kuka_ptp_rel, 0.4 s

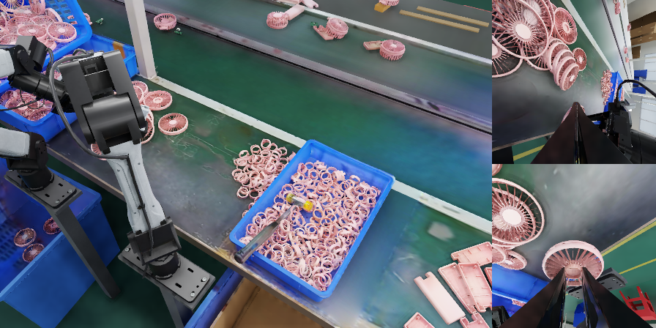R joints 60 102 74 -53 -7 108, 163 111 89, -3 20 -98, -74 -66 -11, 25. L joints 32 54 33 -52 46 -5, 209 197 130, 55 -51 -66, 26 -65 72, 0. Camera -215 -559 775, 55 36 -75, 55 -84 0

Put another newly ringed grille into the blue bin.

R: PTP_REL {A1 -7.84, A2 -11.79, A3 -13.79, A4 15.49, A5 -7.40, A6 -4.01}
R: GRIP(14.2)
L: PTP_REL {A1 -5.37, A2 6.50, A3 1.99, A4 14.60, A5 2.00, A6 -13.14}
L: GRIP(79.5)
